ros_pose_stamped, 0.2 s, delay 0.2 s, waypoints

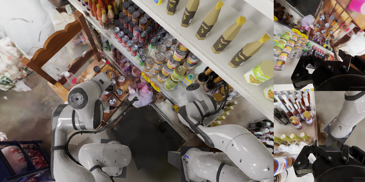R 196 -277 307, -48 -44 -76, -66 75 -2, 79. L 355 333 525, 48 0 -88, 3 100 2, 89. Camera 72 133 1335, 30 2 -95, 8 -100 0
right_pose: {position: {x: 0.1957, y: -0.2771, z: 0.3074}, orientation: {x: 0.329, y: -0.878, z: 0.129, w: 0.323}}
right_gripper: {position: 0.0785}
left_pose: {position: {x: 0.3547, y: 0.3325, z: 0.5246}, orientation: {x: 0.018, y: 0.968, z: 0.006, w: 0.249}}
left_gripper: {position: 0.0888}

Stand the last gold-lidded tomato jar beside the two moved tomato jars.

right_pose: {position: {x: 0.2340, y: -0.2346, z: 0.3056}, orientation: {x: 0.364, y: -0.881, z: 0.111, w: 0.281}}
right_gripper: {position: 0.0786}
